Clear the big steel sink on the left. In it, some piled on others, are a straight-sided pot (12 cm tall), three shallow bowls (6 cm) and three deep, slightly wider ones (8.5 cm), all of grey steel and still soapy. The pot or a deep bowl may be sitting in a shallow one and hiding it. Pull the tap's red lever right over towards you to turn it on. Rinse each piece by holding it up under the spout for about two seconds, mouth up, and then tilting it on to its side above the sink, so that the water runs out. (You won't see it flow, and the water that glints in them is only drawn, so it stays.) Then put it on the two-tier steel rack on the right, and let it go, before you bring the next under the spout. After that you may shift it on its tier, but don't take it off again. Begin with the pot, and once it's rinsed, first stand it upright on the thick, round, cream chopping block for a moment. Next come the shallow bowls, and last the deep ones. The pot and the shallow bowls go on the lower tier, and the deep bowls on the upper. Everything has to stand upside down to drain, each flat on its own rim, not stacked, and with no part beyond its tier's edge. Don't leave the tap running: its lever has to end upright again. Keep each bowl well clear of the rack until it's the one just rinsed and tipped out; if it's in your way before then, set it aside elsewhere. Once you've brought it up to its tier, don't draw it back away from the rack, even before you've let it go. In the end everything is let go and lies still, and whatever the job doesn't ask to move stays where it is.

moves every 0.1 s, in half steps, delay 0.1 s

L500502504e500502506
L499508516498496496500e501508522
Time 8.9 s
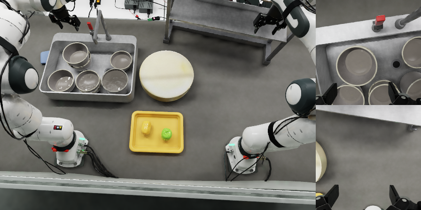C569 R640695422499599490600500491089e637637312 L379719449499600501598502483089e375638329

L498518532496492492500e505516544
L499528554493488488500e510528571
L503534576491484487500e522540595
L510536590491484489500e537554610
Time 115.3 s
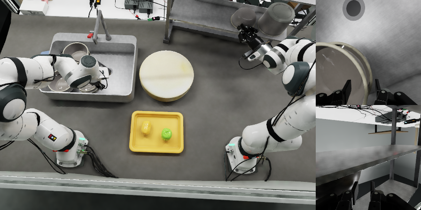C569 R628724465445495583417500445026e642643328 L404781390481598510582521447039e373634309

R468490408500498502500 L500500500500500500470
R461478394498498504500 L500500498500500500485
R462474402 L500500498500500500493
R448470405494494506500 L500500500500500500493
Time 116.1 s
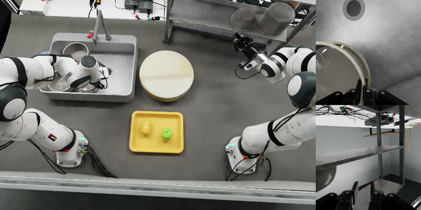C569 R618725448442497581419493442026e640638315 L404781390482598510582521447008e373634309

R427482446475482514500 L504426500
R414482445473478514500 L508410502500512498493
R408482444469476516500 L514404499498520496493
R419484447471478514500 L514416495496520496493
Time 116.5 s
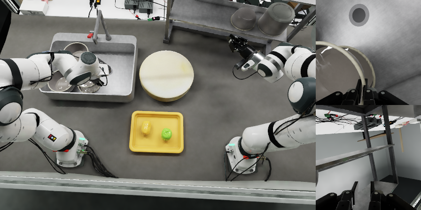C569 R608723444436501577424479438026e639637311 L405774393480597513580524445008e371634306

R416484445471476514500 L520424497496526494493
R412484443469476514500 L524432501494532494493
R423486449471478512500 L524444499494530494493
R419484449471476512500 L526446502492532497493
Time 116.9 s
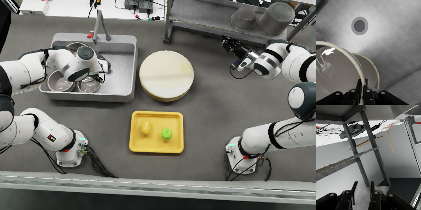C569 R595721440429505570433464435026e637636308 L407764397482597517572525436008e366635300

R415482449469476514500 L528446504492536497493
R425484457473478512500 L528450502492532497493
R421484457471476512500 L530446504492534495493
R415484457469476512500 L530444506492538495493
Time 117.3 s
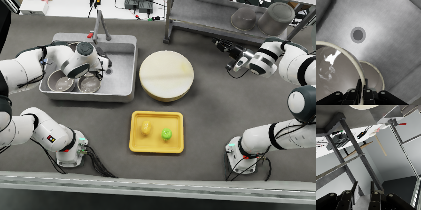C569 R584720436422507562443450435026e636636306 L410758401484597519561525425008e365635300

R426484463471478510500 L528448502492534495493
R421484461471476510500 L528446502492536495493
R417486459469476512500 L530444502492538495493
R428488464471478510500 L530448498492534495493
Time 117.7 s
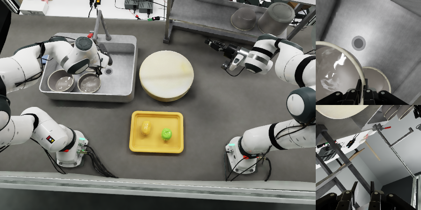C569 R572718432416508553454437437026e635636306 L413753405487597521546525415008e364635301

R420490463471476512500 L530448500492534495493
R416492463469474512500 L530448500492536495493
R424494467471476512500 L528452496492532495493
R418496467471474512500 L528452496492530495493
